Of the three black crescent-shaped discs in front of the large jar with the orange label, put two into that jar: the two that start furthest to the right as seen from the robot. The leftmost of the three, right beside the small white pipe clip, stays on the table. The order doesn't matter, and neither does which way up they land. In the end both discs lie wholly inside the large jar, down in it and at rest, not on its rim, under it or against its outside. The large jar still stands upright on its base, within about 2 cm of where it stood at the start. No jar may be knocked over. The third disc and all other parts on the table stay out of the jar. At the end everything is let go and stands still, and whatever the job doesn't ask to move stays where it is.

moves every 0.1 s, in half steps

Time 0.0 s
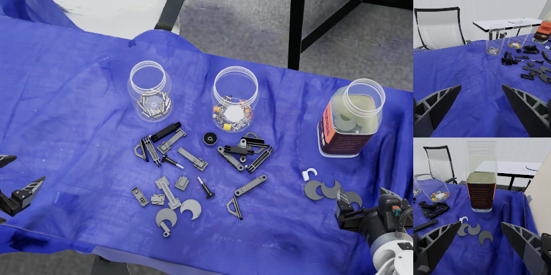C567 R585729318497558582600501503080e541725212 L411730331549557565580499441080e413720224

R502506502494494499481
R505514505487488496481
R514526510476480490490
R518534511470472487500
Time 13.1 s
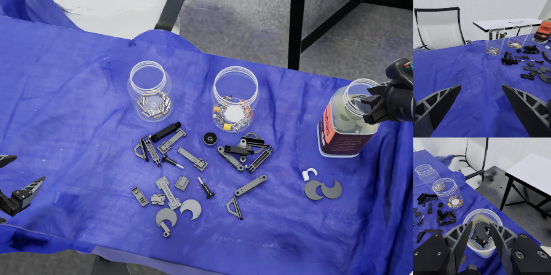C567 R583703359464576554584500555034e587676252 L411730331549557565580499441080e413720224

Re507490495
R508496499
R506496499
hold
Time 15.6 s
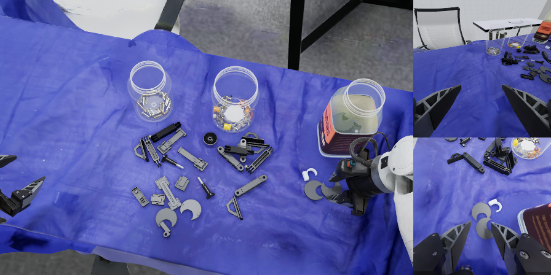C567 R576750325458590510522500598039e591683242 L411730331549557565580499441080e413720224

R505496503
R505496503
hold
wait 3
R500514500
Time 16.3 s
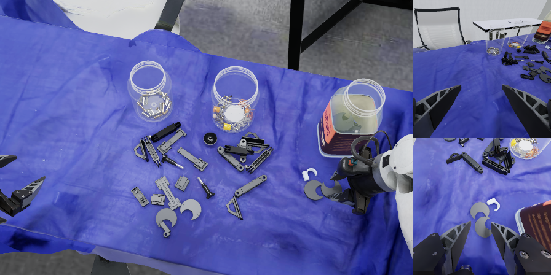C567 R577750326459591510522499598039e591682242 L411730331549557565580499441080e413720224

R498530500
R496536499
R495534497
R498524498
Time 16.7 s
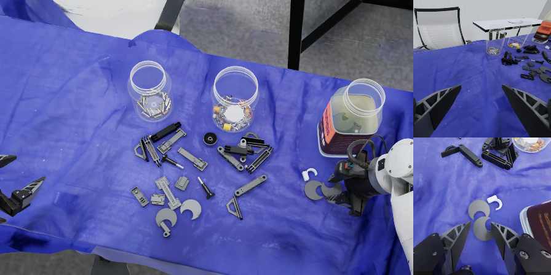C567 R576755326459591510522499597039e590683243 L411730331549557565580499441080e413720224

R498518498e501492504
R498508498500500500469e505486503
R500500500500500500469
R500500500500500500481
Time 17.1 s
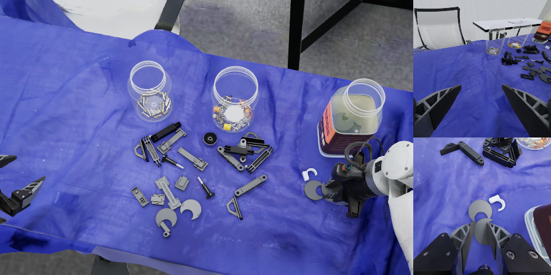C567 R575757326458590510522500598022e590682243 L411730331549557565580499441080e413720224

R500508502500500500487
R500508500500500500487
R500506500500500500487
R500506498
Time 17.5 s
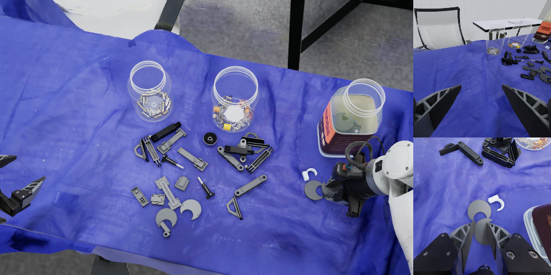C567 R575757326458590510522499597022e590682243 L411730331549557565580499441080e413720224

R500506498
R500484500502510502490
R500462500503518504490
R504418499506530509490
R505386503510542513490
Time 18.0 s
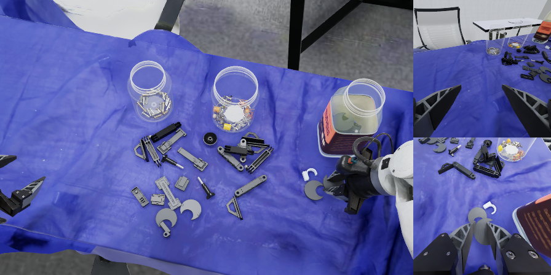C567 R574746327456587521540498592022e594680237 L411730331549557565580499441080e413720224

R511374504510544511490
R512378502508540509490
R510376511508536509490
R511376517507532507490
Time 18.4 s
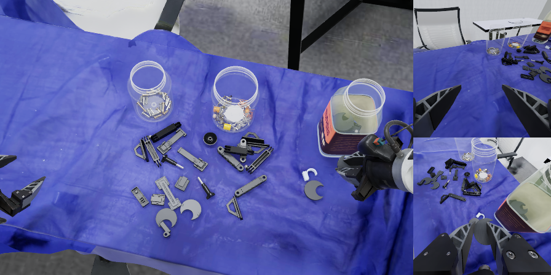C567 R576721329458583537565499576022e599674228 L411730331549557565580499441080e413720224

R511376531507528507490
R509374543509526507490
R509386569509524507490
R514400589509520507490
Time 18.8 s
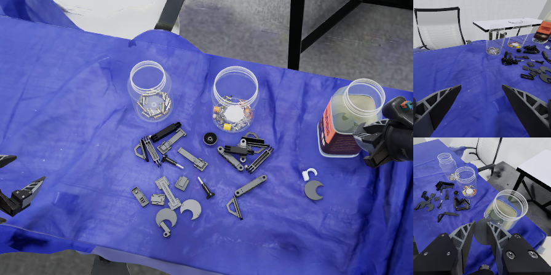C567 R579699340463579549579499561022e599669234 L411730331549557565580499441080e413720224

R512440603507514507490
R512472612505512505490
R503494583503506504490
R494496554
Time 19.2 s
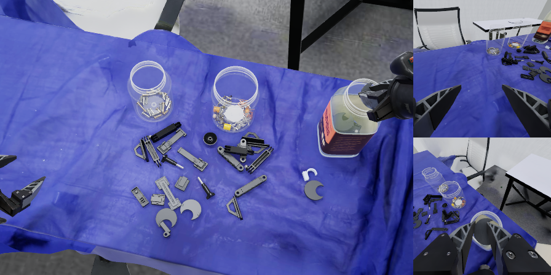C567 R583695357465577553583500555021e592666249 L411730331549557565580499441080e413720224

R498498525
R497496509
R498494502
hold
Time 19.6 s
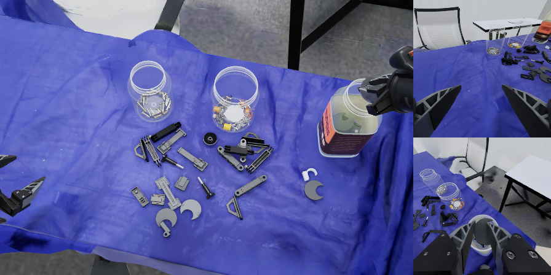C567 R583695359465577553583500555021e590666251 L411730331549557565580499441080e413720224

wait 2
R498514500
R496532501
R496540499
R495538497
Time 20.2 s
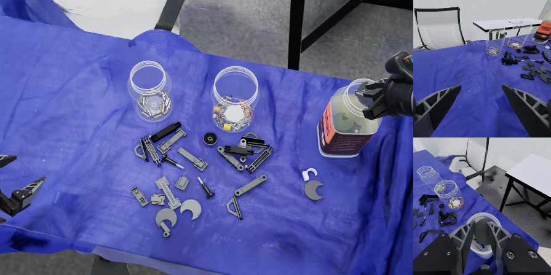C567 R582700360465577554583499555021e590668251 L411730331549557565580499441080e413720224

R498524498500502500514
R500512498500502500513
R500502498500500502509
hold
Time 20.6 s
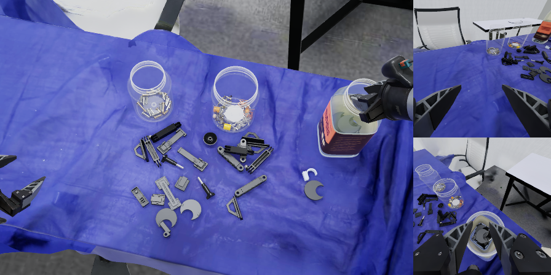C567 R582702359465577554584500555033e590669250 L411730331549557565580499441080e413720224

hold
hold
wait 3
R500476500
R500450500
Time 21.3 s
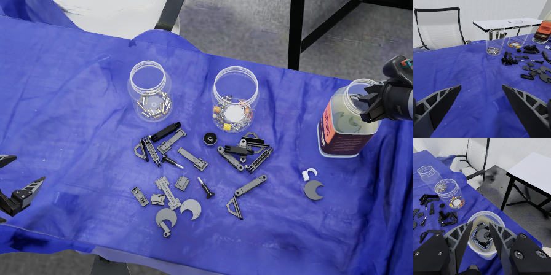C567 R582700359464577553583501555033e591668250 L411730331549557565580499441080e413720224

R516422485
R527410467
R536430460502502498540
R534456460502502498540
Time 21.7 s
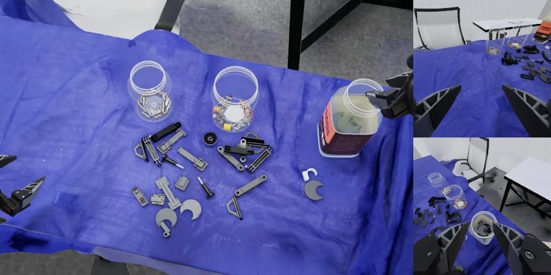C567 R586686353464577553584501555056e594663247 L411730331549557565580499441080e413720224

R523482476502502498532
R509494492502500498513
hold
hold
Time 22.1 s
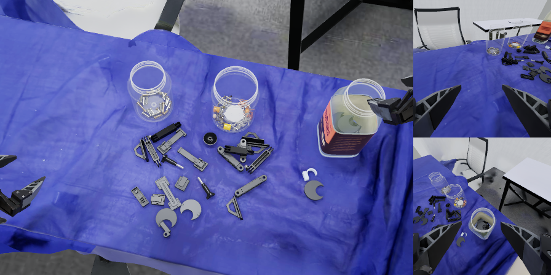C567 R588685351465576554584500555078e596662244 L411730331549557565580499441080e413720224

hold
hold
hold
hold
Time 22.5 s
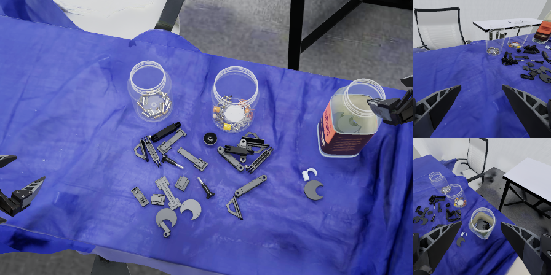C567 R588685351465576554584500555078e596662244 L411730331549557565580499441080e413720224

hold
hold
hold
hold
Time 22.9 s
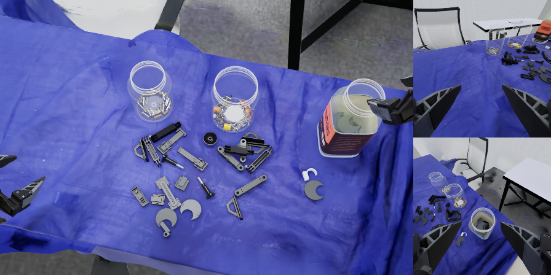C567 R588685351465577554584500555078e596662244 L411730331549557565580499441080e413720224

hold
hold
hold
hold
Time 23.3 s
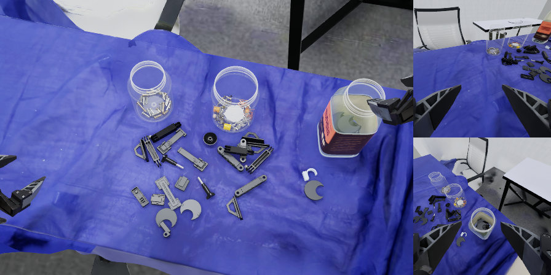C567 R588685351465577554584500555078e596662244 L411730331549557565580499441080e413720224

done
